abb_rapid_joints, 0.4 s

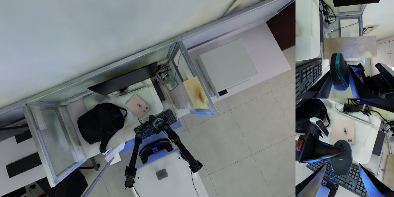R joints 14 91 80 -34 -10 -11, 433 -189 218, 63 30 -72, 44 -90 1, 84. L joints -38 133 96 39 28 -88, 470 -163 200, 41 -91 0, 0 0 100, 36. Camera 565 -160 1339, 8 -4 -100, -43 -90 0
T_ROB_R: MoveAbsJ [13.8,90.9,80.0,-34.2,-9.7,-11.0], vmax, fine, tool0;
T_ROB_R: g_MoveTo 83.8;
T_ROB_L: MoveAbsJ [-37.9,133.0,95.9,38.8,28.4,-88.2], vmax, fine, tool0;
T_ROB_L: g_MoveTo 36.5;

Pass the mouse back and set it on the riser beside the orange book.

T_ROB_R: MoveAbsJ [14.3,93.3,79.6,-31.2,-9.9,-10.9], vmax, fine, tool0;
T_ROB_R: g_MoveTo 84.7;
T_ROB_L: g_MoveTo 15.3;
